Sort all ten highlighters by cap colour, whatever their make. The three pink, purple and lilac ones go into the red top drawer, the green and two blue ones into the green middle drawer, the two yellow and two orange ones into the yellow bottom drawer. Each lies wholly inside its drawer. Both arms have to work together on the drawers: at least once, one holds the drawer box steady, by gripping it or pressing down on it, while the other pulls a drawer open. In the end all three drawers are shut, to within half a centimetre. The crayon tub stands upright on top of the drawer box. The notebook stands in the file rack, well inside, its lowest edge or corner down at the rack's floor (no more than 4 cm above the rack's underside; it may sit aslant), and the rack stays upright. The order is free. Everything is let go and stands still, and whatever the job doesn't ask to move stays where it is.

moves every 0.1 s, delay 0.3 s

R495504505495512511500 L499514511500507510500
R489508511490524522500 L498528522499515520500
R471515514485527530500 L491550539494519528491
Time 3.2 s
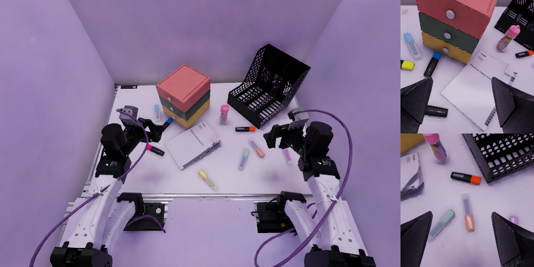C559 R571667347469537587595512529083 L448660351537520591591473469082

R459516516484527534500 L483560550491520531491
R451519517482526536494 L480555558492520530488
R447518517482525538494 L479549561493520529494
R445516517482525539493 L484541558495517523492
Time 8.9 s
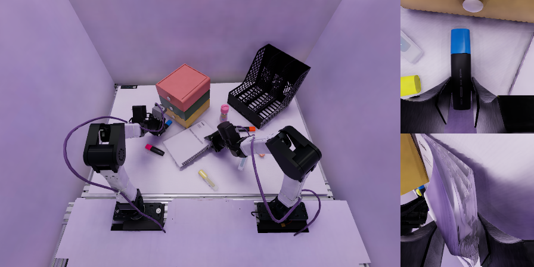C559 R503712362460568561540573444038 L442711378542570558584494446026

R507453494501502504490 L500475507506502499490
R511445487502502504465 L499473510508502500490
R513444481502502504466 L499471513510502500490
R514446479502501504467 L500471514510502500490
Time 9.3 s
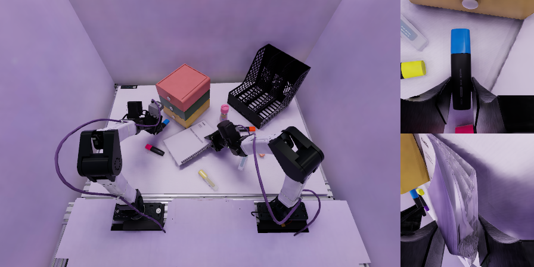C559 R504708361460570560541572443035 L441707377541571557585493447026

R514452477502501504467 L500474512509502499490
R510470483501501503490 L500483508506502499490
R506485489 L501494503502502499490
R502496495 L502502500
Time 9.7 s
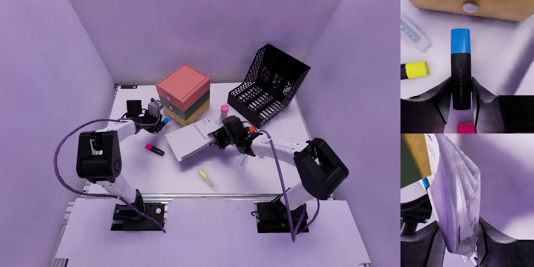C559 R509692356460568562539573444035 L441702379541568561584497446026

R500499497 L503503500
R498496499501500503490 L502503500
R497494500502500504490 L501503500
R497493500502500504490 L501503500
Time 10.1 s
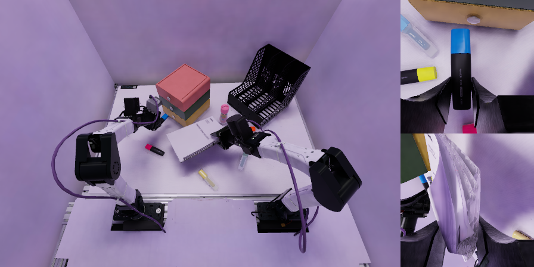C559 R511689354461569561539572443034 L440699380543566562583498445026

R496492501502500504490 L501504500
R495489502503500504490 L500504499
R495488503503500504490 L500505499
R495490503503499503490 L500504499
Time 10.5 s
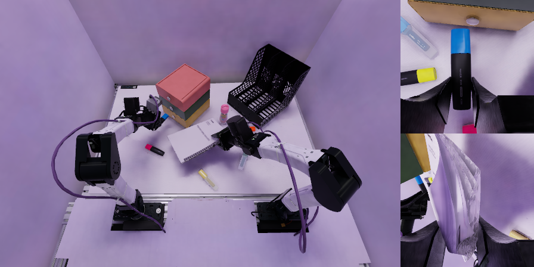C559 R512691353462570560539571441034 L441699381543565562583498445026

R497494502 L500503499
R498498501
hold
hold
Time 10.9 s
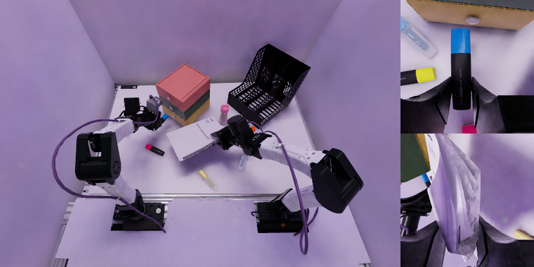C559 R511688354460567562537574444034 L441700380543566562583497445026

hold
hold
hold
hold
R508486494506489489490
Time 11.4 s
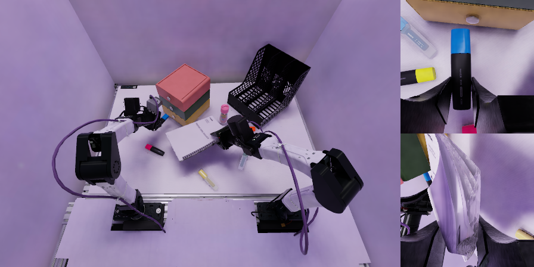C559 R510688353459567562536574444034 L441700380543566562583497445026

R516472489512477479490
R525452484515470472490
R530436483517467470490
R535441487515467469490 L509500493501496499490
R537458488512467467490 L517499486503492499490
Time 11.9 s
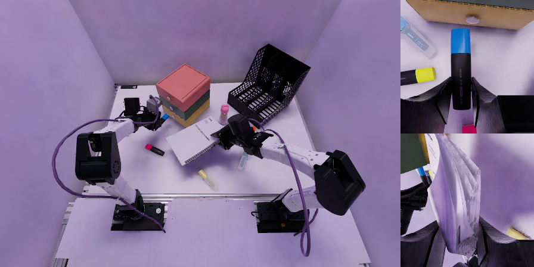C559 R512682351457567561553573457034 L441700380543566562583497445026

R536480491509467464490 L531502469502490499490
R534492493507467464490 L544500457503489499490
R530498499507466464490 L550495455505489498490
R527499504507465466490 L550494456506489498490
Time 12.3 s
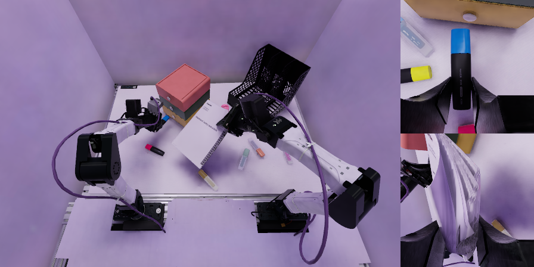C559 R519658352455562564576564491034 L445703375542567561584496447026

R526499507508465466490 L551497461508492496490
R526498508508465467490 L552500464509495495490
R526496508508465467490 L536513479508497495490
R527496508508465468490 L520523493508498495490
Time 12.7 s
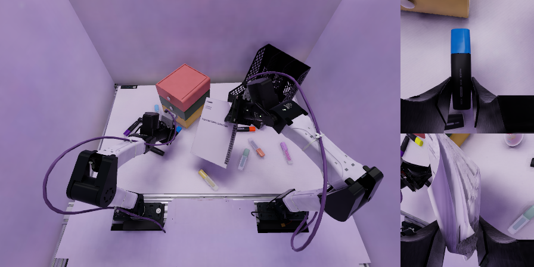C559 R525652355455567559589539523034 L464703359542566562584498446026

R527496508508465468490 L502531501504496497490
R528497507507465467490 L494536500500495500490
R527497507507465467490 L494524498499496501517
R527497507506465467490 L495512499500496500517
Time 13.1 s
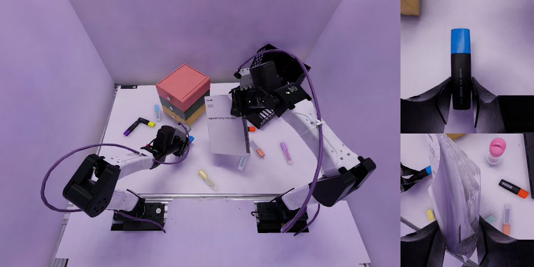C559 R530646361456570556584509554034 L474711350546564562581498441026

R527498506506465467490 L494496498500496500516
R528498506506465467490 L493486497499495501500
R527498506505465466490 L493486497499496501500
R528498506505465466490 L494487499500496500500
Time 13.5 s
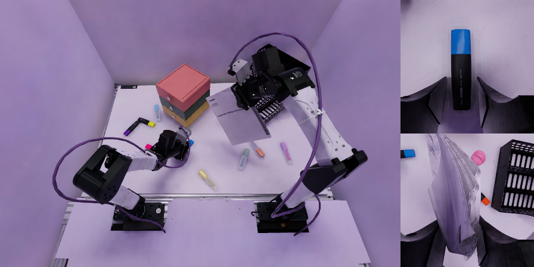C559 R535639366458573554562480576034 L474716350546565561581498442042

R527501508505465466490 L496493502500496500500
R527507508505465466490 L496498501500495500500
R523512516507465467490 L496498502500495500500
R519514526510465469490 L497497503501496500500
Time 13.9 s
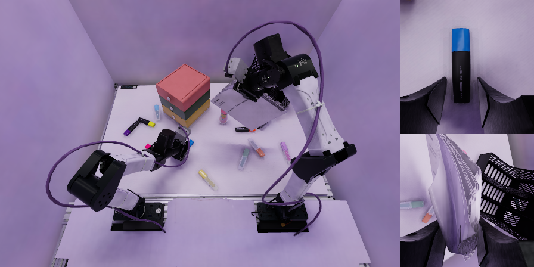C559 R539633371460576552528456585034 L473713349545566560581498442042

R514526536511465470490 L497497503501496500500
R510536543511465471490 L498496503
R510551536504472476490 L500496502
R512560526496480480490 L500497501
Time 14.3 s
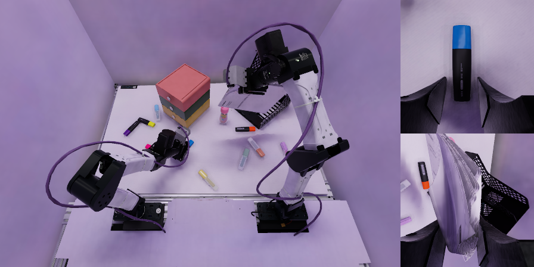C559 R542633377463579549488444582034 L473713349544566561582498443042

R511547516495488487490 L501498501
R509531509495493491490
R507518505497496494490
R507512502497498495490
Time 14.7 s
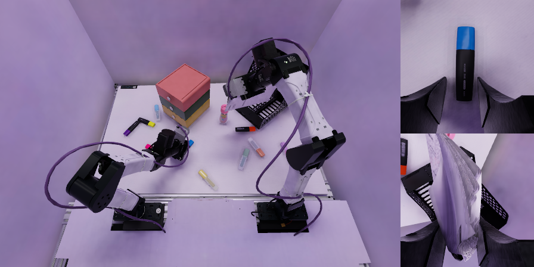C559 R544646385468584544461446575034 L472713349542566562584498445042

R507513501497499496490
R507513500496499496490
R507513500496500496490
R506512499496500497490
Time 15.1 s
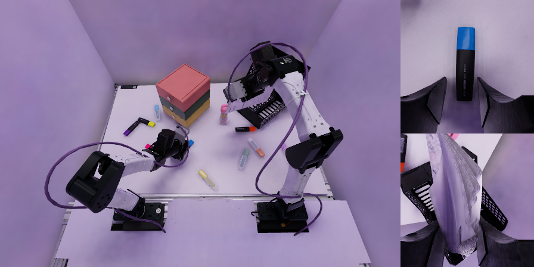C559 R544647386468584544457446573034 L472712349542566562584498445042

R504510498496501498490
R504506496497501498490
R503504496
R502503496
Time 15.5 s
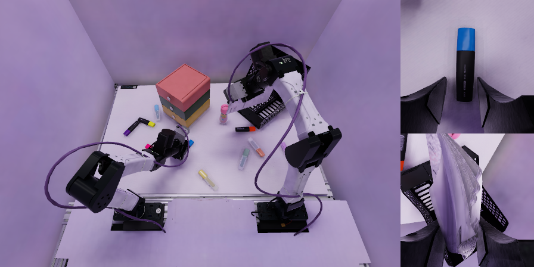C559 R545649388469585542456448573034 L472712350542565563584498445042

R502502497
R501500498
hold
hold
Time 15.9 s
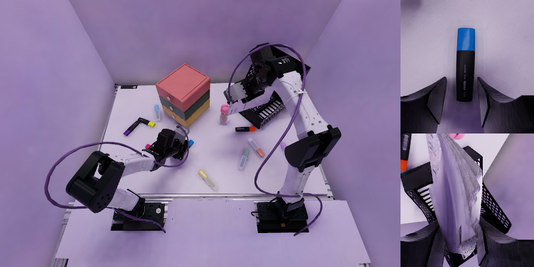C559 R545651387470587540455450574034 L472712350542565563584498445042

R499498500
R499498500
R499498500
R499498500
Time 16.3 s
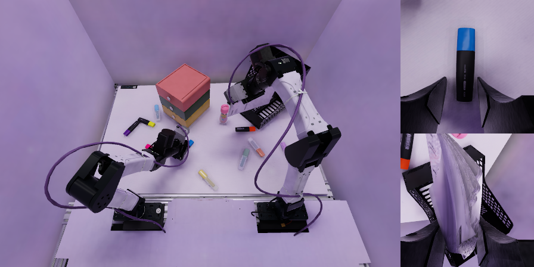C559 R546651387471587540455451575034 L472712350542565563584498445042

R499498500
R499498500
R499498500
R511500502502497501490 L495485496
R522502505504494501490 L490469492500498500500
R535507507504494501490 L475461514503488499505
R542503509505495502490 L461461538506478498505
R537496515507496502490 L447479559505469498508
R530495520507495503490 L440496566503464499505
R524496526507496503490 L441504567502463498509
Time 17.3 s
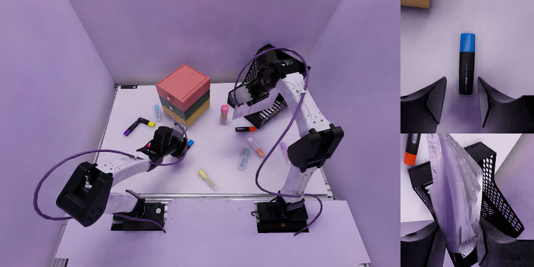C559 R556658388473589536455455577034 L469700354540560569587499450046

R523500531507496503490 L443500570505462497506
R515507527506497502490 L445493573508463497509
R507512520505498502490 L445490574509463497505
R498508509503497502490 L452493570509469497507
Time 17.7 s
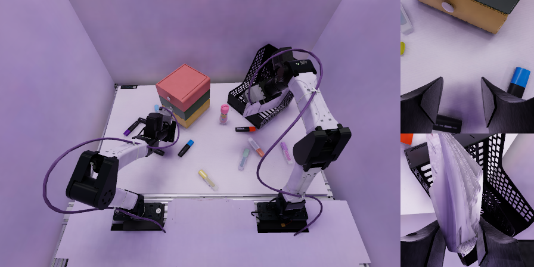C559 R567658392473588539456452576034 L451701373513562578599501483056

R495506503501497502490 L458496565509473497500
R495500502502497502490 L472510544506483497500
R495500501501497502490 L484522526503491498500
R495500501502497502514 L492519511501496498500
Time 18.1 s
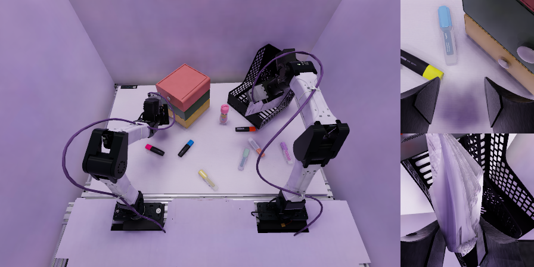C559 R570662396473588540457452576034 L437700395489556582599500513064

R495500501502497502510 L495510506501497499500
R495501501501497502527 L495500505503497499500
R495501498500497502517 L495496506504498498500
R495501495499497502513 L495496505504497498500
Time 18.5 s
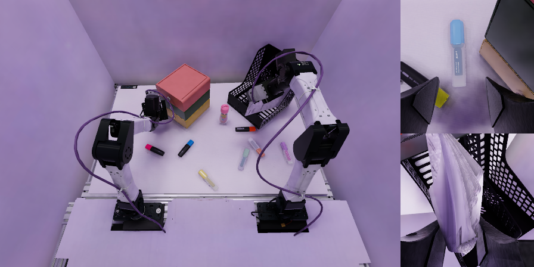C559 R570662397474587541457451576044 L434707400484558580598500519064

R496501495499498502500 L495497504503497499500
R497501495 L496498503503498499500
R498500496 L497499502
R499500497 L498501501
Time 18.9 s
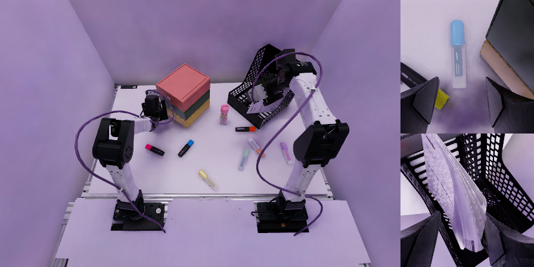C559 R569662397472586542455450574060 L434706401484556581598499520064

L499503499
L499504497
L500505497
L500505497
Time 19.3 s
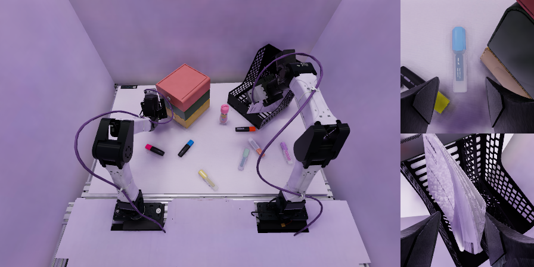C559 R569662396471586541456449574060 L433704402484554583598498521064

L500505497
L500504497
L500503497
L500503497
L500503497
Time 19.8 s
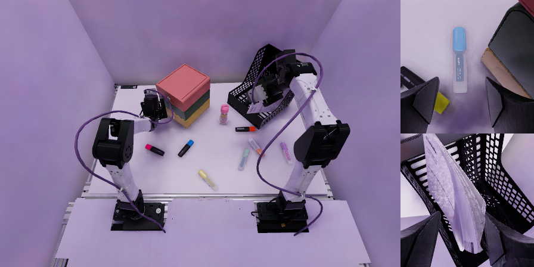C559 R569662396471586541456449574060 L433705402483554583598498521064

L500502498
hold
hold
hold
R503487493499502502500 L498510505
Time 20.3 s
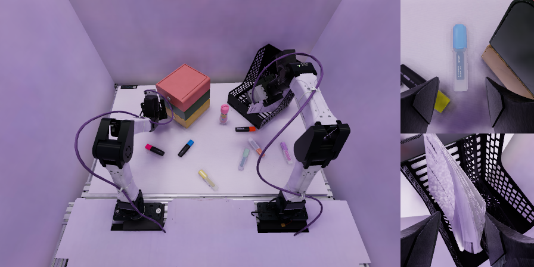C559 R569662396471586541456449574060 L433706402483554582598498521064

R506474486498503503500 L495521510
R495460482495511512493 L493532514
R484448482494519520493 L491536516500500500500
R456454492492524529477 L494525518
R431470502489526536482 L497517518
R410485517488526541472 L500517510
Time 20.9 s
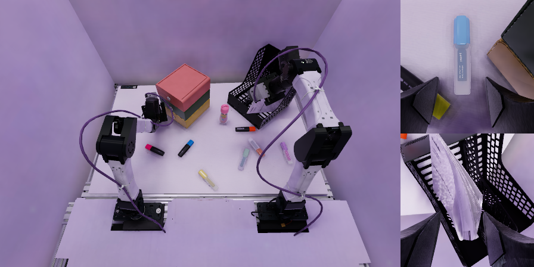C559 R568651392468585542463448577054 L431716403482557580597499523064

R401490528489526544484 L500517503496502500500
R404485534492529546478 L501518497494502500460
R406476539497531548489 L501518495493502500460
R407478537497532549490 L502518495493502500460
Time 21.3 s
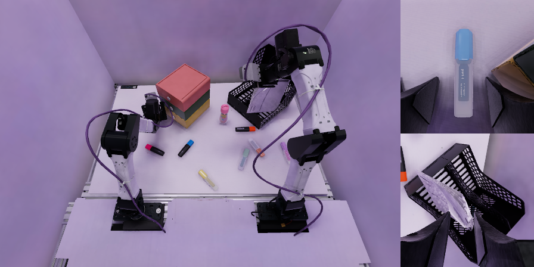C559 R543641392450574546503448585021 L429716409480550584597498524059

R406486536496532549500 L503518494492502500474
R408491533495532550500 L502519494492502500476
R410487533498533551500 L502518493492502500476
R413491528498531547500 L504499485492502500477
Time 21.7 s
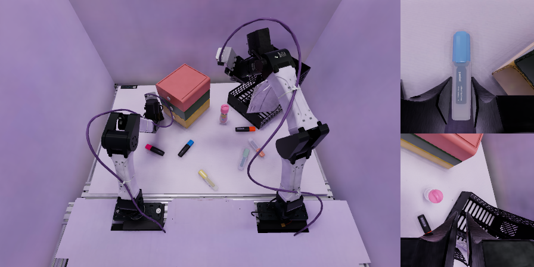C559 R519641396439559553538463585009 L429716409480549585597498524025

R416494524498528543500 L506479479493502500490
R438508521498518528500 L507460474493502500490
R458532521496510513500 L509443471495502500490
R480542522496506503500 L508446482
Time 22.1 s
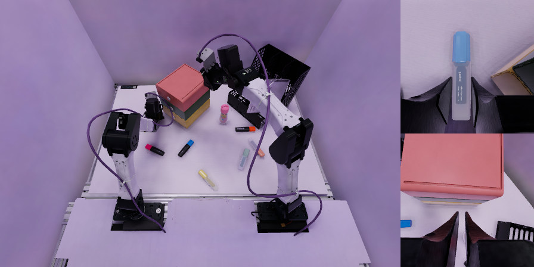C559 R490645397435541564568494573009 L430715408481554582597499523025

R492539522497505499500 L507452495506500499490
R495526520500504500500 L507465502508500499490
R495517518501504501500 L507473505508500499490
R495517518501504501500 L507471508509500499490
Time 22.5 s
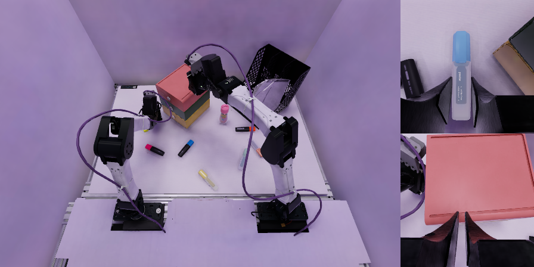C559 R482655398436544563570501571009 L430708400481561577597501522025

R495519518501504500500 L508469510511500499490
R496517518502503500500 L507469511511500499490
R496512516502503501500 L504471510510500499490
R497512515502503501500 L500479509508499499490
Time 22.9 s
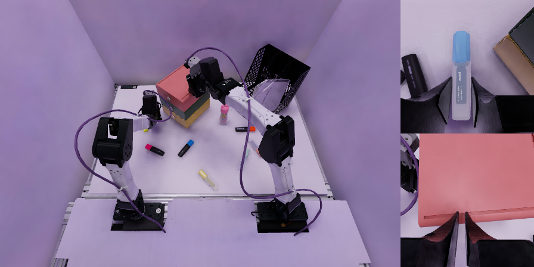C559 R481658399436545562570502571009 L430709399482563576598502522025

R497512515502503501500 L497490506505499500490
R497512515502503501500 L497499503
R497512515502503501500 L497503500
R497512514501503500500 L497505499
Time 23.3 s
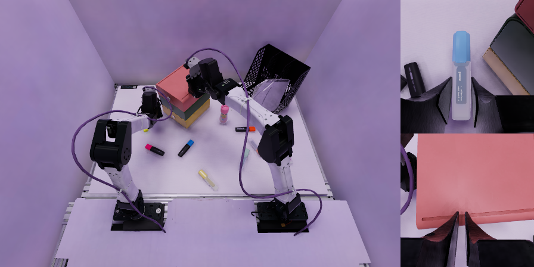C559 R481658399436545563570502571008 L432701402483556581598498521025

R499513512500503500500 L498506498
R502512506498503498500 L498506498
R504513501497502497500 L499506498
R505512499496501497500 L500505499
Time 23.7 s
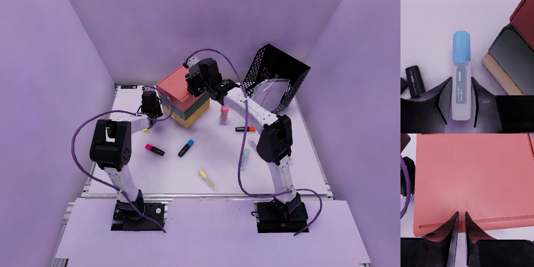C559 R479658402436540565571500570008 L432700402483554582598498521025

R505513498496501497500 L500504499
R505512498496501497500 L500504499
R505512498496501497500 L500503500
R505512498496501497500 L500504499
R504511498497501497500 L500503500
R504510498497501497500 L500503500
R504510498497501497500 L500503500
R504510498497501497500 L500502500
R504510498497500497500
R504510498497500497500
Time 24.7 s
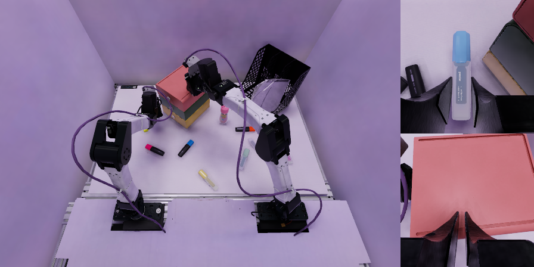C559 R479658403436539566572501569008 L432701402483555582598499522025

R504510498497500498500
R504509499497500498500
R503509498497500498500
R503509498497500498500
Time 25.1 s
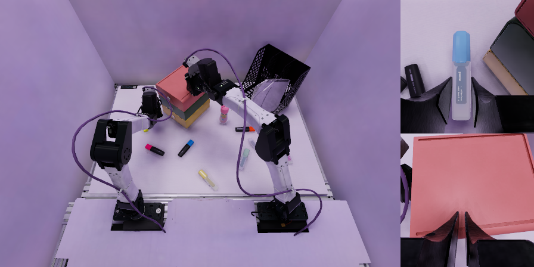C559 R479658403436539566572501569008 L432701402483555581598499522025

R503509498497500498500
R503509498497500498500
R503509498497500498500
R503509498497500498500 L488502504500502500490
R503509498497500498500 L477505508500505500490
R503509498497500498500 L466506531500504500490
R503509498497500498500 L460504553501502499490
R503509498497500498500 L466501572504501499490
R503509498497500498500 L473502575504501499490
R503509498497500498500 L485513551504501499490
